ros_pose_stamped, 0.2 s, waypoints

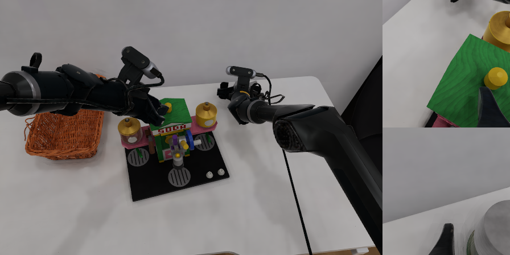R 652 -240 38, 85 -21 -49, -25 -97 -1, 74. L 430 25 228, 44 -55 -71, -78 -63 0, 27. Camera 8 -5 695, 60 -7 -80, -11 -99 0
right_pose: {position: {x: 0.6522, y: -0.2398, z: 0.0376}, orientation: {x: 0.855, y: -0.112, z: 0.503, w: 0.059}}
right_gripper: {position: 0.0741}
left_pose: {position: {x: 0.4297, y: 0.0246, z: 0.2281}, orientation: {x: 0.833, y: -0.400, z: 0.346, w: 0.164}}
left_gripper: {position: 0.0266}

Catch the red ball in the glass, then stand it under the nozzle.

right_pose: {position: {x: 0.6519, y: -0.2449, z: 0.0316}, orientation: {x: 0.856, y: -0.115, z: 0.499, w: 0.064}}
right_gripper: {position: 0.0738}
left_pose: {position: {x: 0.4297, y: 0.0246, z: 0.2279}, orientation: {x: 0.833, y: -0.400, z: 0.345, w: 0.164}}
left_gripper: {position: 0.0264}
